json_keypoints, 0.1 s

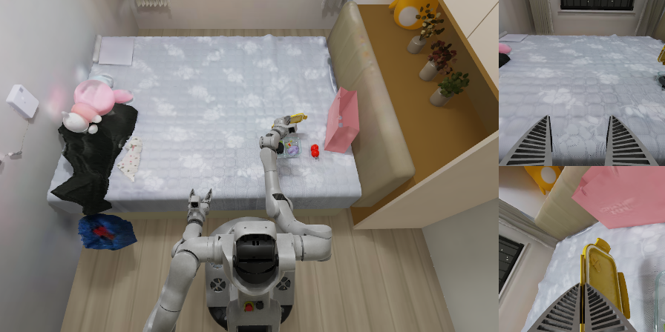R 809 -236 252, 79 -43 -44, -57 -28 -77, 3. L 361 259 210, 87 0 -50, 1 -100 1, 86. Camera -153 39 1501, 46 -2 -89, -2 -100 2
{"right": {"points": [714.1, -184.8, 304.5, 815.6, -232.8, 260.7, 802.6, -239.1, 243.3]}, "left": {"points": [257.5, 258.5, 270.0, 361.7, 205.8, 210.5, 361.2, 311.4, 209.7]}}

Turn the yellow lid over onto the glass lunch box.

{"right": {"points": [721.3, -180.9, 306.6, 821.2, -231.2, 262.1, 810.1, -235.1, 246.0]}, "left": {"points": [257.6, 258.5, 270.2, 361.8, 205.3, 210.5, 361.1, 312.2, 209.7]}}
